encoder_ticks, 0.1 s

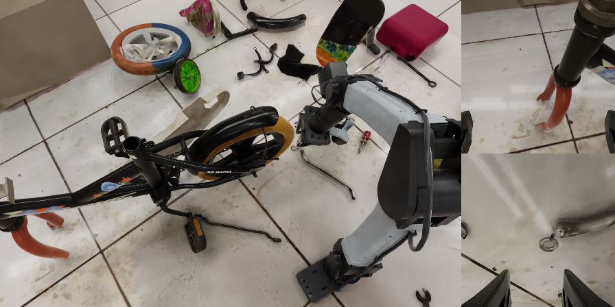R joints -23 105 72 -53 -15 97, 334 -318 51, 17 20 -96, -87 49 -5, 38. L joints 52 69 76 -52 41 34, 276 389 304, 84 0 -54, 0 -100 0, 98. Camera 112 17 702, 37 -19 -91, -45 -89 0
1785,3243,2870,1448,1882,3146,38,2635,2837,2910,1451,2517,2434,98

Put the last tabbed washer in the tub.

1793,3263,2857,1447,1880,3160,39,2635,2837,2910,1451,2517,2434,98
